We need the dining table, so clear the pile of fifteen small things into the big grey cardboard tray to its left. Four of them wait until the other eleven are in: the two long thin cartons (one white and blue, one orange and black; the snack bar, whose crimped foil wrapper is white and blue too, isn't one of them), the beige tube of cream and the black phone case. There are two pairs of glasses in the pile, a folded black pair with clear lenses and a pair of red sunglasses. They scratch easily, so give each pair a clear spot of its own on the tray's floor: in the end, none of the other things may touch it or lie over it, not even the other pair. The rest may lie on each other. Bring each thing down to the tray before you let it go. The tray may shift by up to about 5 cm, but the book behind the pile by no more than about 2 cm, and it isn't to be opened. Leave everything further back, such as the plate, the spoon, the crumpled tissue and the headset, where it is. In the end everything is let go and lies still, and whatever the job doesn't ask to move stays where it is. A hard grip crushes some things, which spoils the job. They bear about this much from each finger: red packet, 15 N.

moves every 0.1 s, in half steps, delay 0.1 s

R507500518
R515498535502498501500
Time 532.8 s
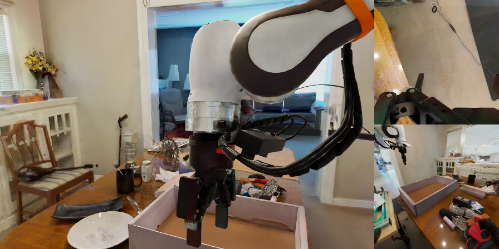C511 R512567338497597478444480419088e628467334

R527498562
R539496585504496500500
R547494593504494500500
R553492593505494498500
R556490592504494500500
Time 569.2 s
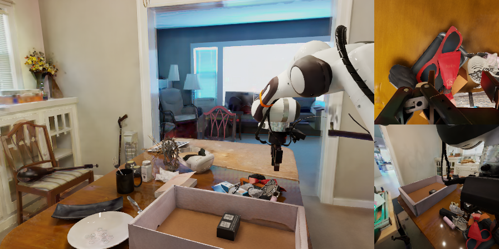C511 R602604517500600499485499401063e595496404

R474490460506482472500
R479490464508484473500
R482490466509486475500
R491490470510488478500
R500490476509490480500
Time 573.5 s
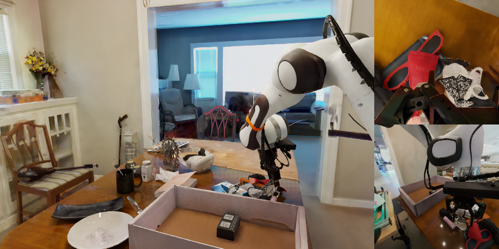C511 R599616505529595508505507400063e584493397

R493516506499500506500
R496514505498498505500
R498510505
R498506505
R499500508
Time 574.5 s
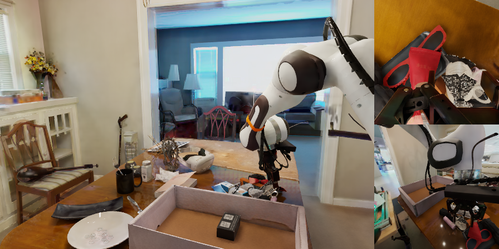C511 R598618506526596508505507400063e585494399

hold
hold
R502500496498502499460
R503500497498502499460
R503500497498502499460
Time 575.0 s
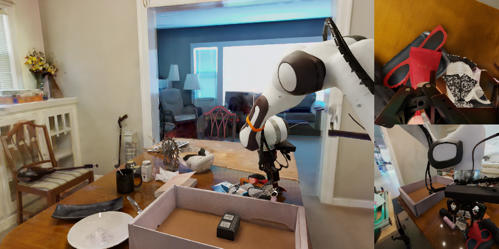C511 R598618506526596508505507400055e585494399

R502498496498502499460
R501498498498502499460
R501498498500500500460
R500498500500500500460
hold
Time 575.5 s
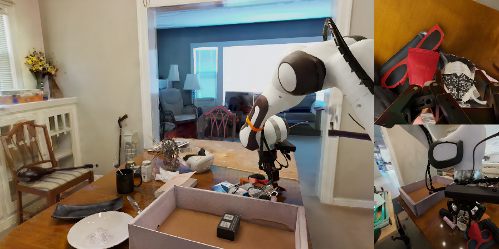C511 R598618506526596508505506400047e585494399

R497484497
R493470495
R491452492
R489434486
R489406480
R491384476
R468380458499506502490
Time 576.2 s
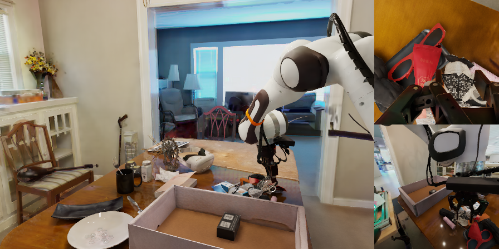C511 R596611506525597507505506400047e586491396

R443384440499512508490
R427414428497514512490
R419442421497516512490
R421468417498516514490
R421482415497518516490
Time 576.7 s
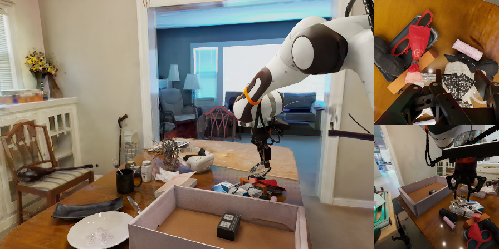C511 R585593500520598505498505400047e588483387

R421484415496518518490
R421482415496518518490
R422478418498516519490
R429478423499516517490
R437480429498514514490
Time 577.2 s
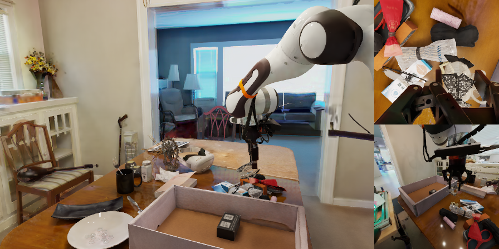C511 R570591490511599501488503401047e589479381

R449482436499512513490
R464486447500510509490
R473488453500508509490
R477490457501508507490
R480492461501506507490
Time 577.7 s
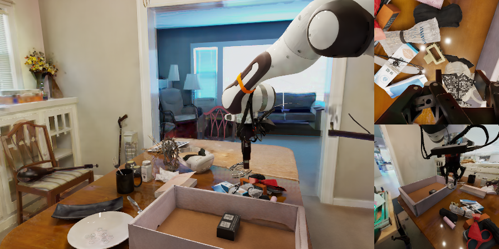C511 R561589484505600500482501402047e590476377

R481494463501506507490
R480494465501506507490
R480494467502506505490
R481494468502504505490
R484494471502504505490
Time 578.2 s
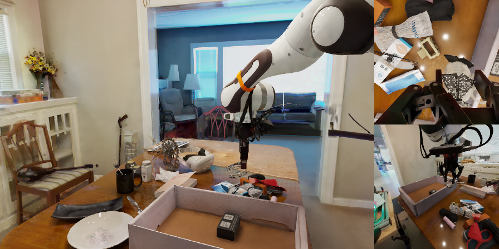C511 R558588481503600499480500402047e591475376

R490496474502504505490
R494496478
R496496479
R498498479
R498498479
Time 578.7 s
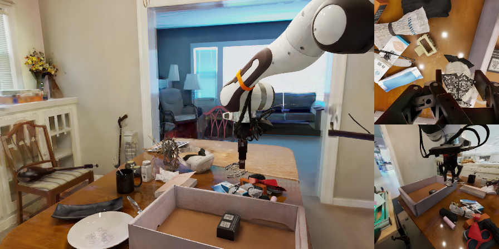C511 R557587480501600499479499402047e591475375

R499498482
R499498488
R500498496
hold
R502502505
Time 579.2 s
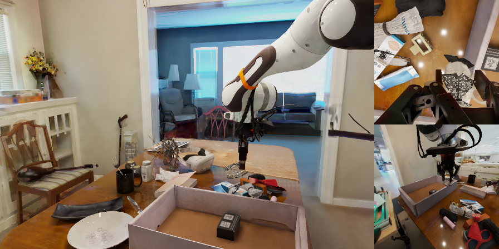C511 R556587477499600499478499403046e593473373

R502502505
R502502505
R502502505
R502502505
R502502505
R502502505
R500502504
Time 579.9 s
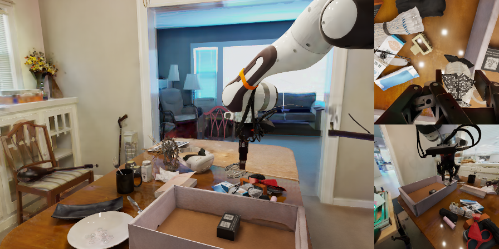C511 R556587477500600500478500402046e593473372

R500502504
R500502504
R500502504
R500502504
R500500504
R499500506
R499498506
R500498504
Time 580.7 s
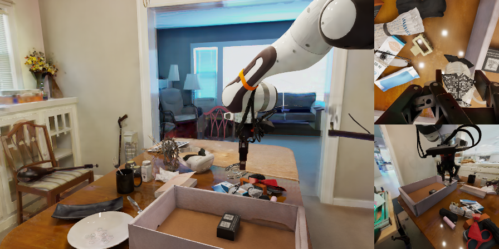C511 R557587477500600500478500402046e593473373

hold
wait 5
R483502484
R466502472
R444504454500502504490
R429504438
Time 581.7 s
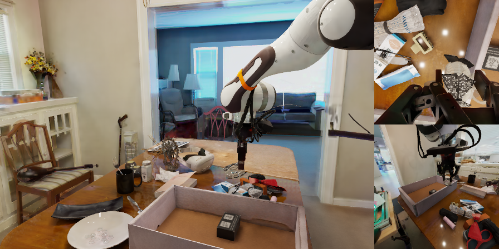C511 R553587476500600500477500403046e592473372

R426506430501502507490
R424504423503502508490
R428500420502502510490
R430498417502502510490
R449494432502502510490
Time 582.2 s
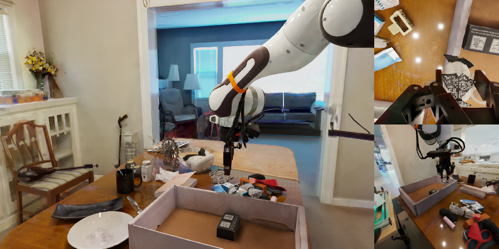C511 R540589467498600500476500403046e590473370

R449496432502502510490
R445496430502504510490
R437498424502504510490
R447496431502502510490
R445498430502502510490
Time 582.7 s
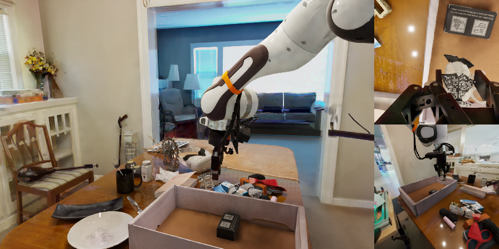C511 R528590458495600501475500403046e590472367

R444498429502502510490
R437498424502504510490
R448496434502502510490
R447496431502502510490
R445496430502504510490
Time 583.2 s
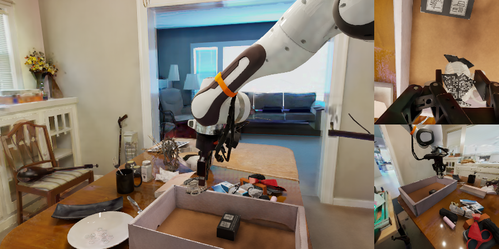C511 R516590448492600503474501403046e589471364

R439498425502504510490
R452496435500502509490
R450500434500502509490
R448502434502504510490
R439506430502504510490
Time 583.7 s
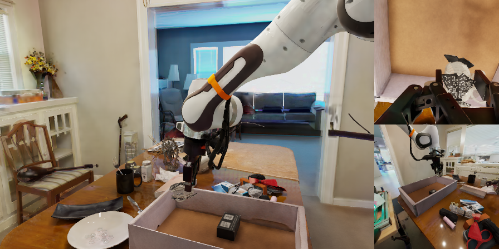C511 R504591439489599504473501404046e587471362

R451506437500504509490
R461530446501502507490
R466554457501502507490
R469578462
R477566468
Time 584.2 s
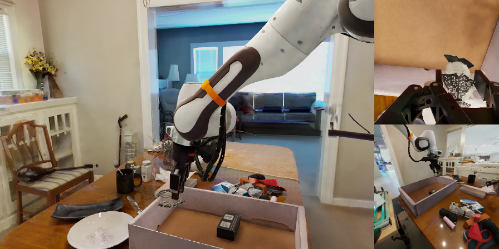C511 R495594430486599506472501404046e585472361

R483574479
R487578490
R488582497
R492570499
R495564498
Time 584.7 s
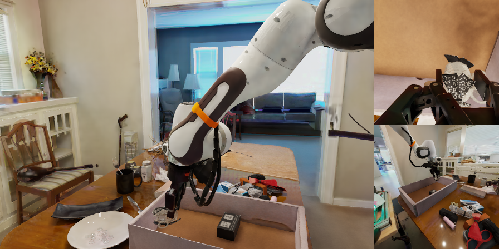C511 R492608427486599506470501405046e577476364

R494554499
R494544499
R494536499
R496530498
R499524497
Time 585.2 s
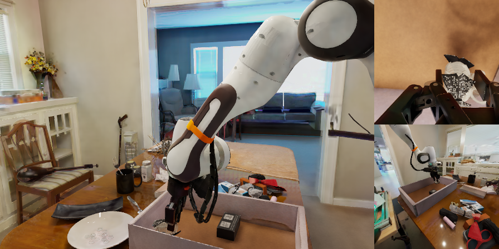C511 R492618427486599506470502405046e571480366

R502520496
R502518495
R505514493
R503514493
R502514495
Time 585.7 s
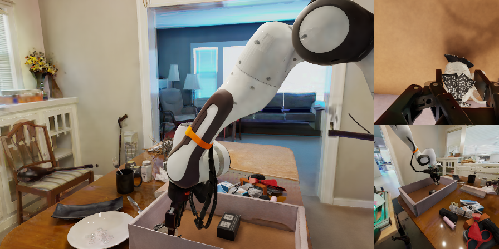C511 R492621427486599506470501405046e569482368

R502510495
R502506495
R502504495498498504516
R502504495498498504516
R504504495499498502516
